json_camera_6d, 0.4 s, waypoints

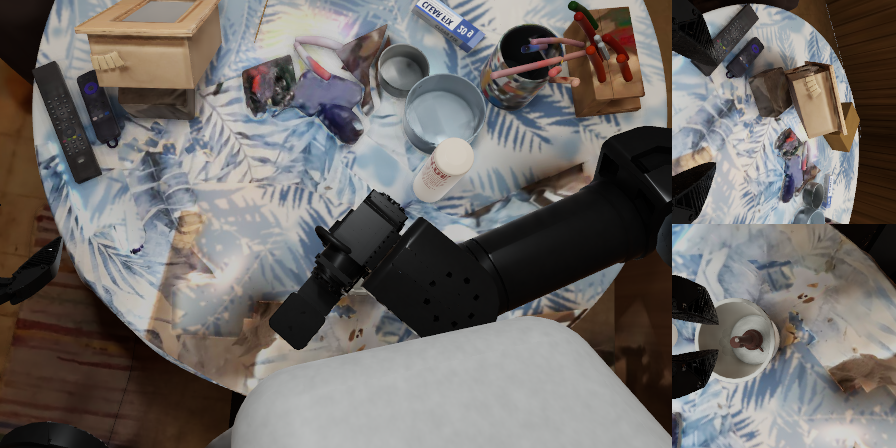R 38 48 740, 5 13 99, -76 -64 12, 25. L -391 -8 668, 38 -61 70, 89 46 -9, 92. Camera 896, 0 -18 -98
{"right": {"position": [0.038, 0.048, 0.740], "rotation": [-0.647, 0.760, -0.069, -0.761, -0.637, 0.120], "gripper": 0.025}, "left": {"position": [-0.391, -0.008, 0.668], "rotation": [0.265, -0.651, -0.711, 0.886, 0.456, -0.087], "gripper": 0.092}}

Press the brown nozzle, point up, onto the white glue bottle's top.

{"right": {"position": [0.039, 0.059, 0.848], "rotation": [-0.579, 0.812, -0.072, -0.814, -0.572, 0.099], "gripper": 0.024}, "left": {"position": [-0.391, -0.008, 0.668], "rotation": [0.265, -0.651, -0.711, 0.886, 0.456, -0.087], "gripper": 0.092}}
